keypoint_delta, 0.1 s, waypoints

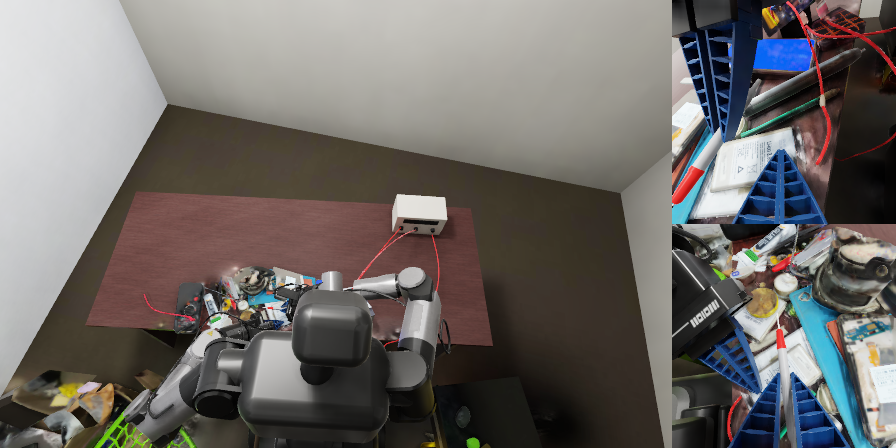R -160 1331 413, -65 76 6, 15 5 99, 9. L -173 1373 372, 76 49 43, 31 30 -90, 0. Camera 1399, 2 87 50, 100 -2 0

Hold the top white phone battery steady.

R496510501501500510499499491 L499501499498502500498502500
